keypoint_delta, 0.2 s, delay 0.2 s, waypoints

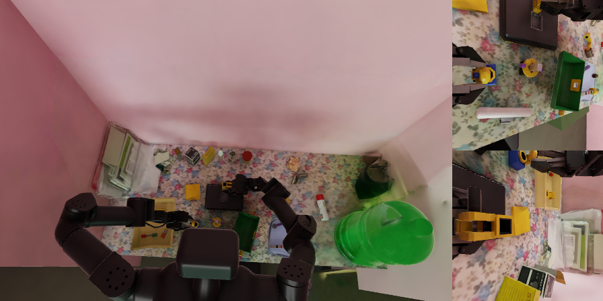R 1 1341 373, -86 51 6, 6 -1 100, 24. L -170 1333 192, 63 77 -4, -6 0 -100, 26. Camera 1399, 0 92 40, 100 -1 0

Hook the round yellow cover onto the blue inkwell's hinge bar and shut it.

R500500499501500528499500480 L508495499488511528485511476
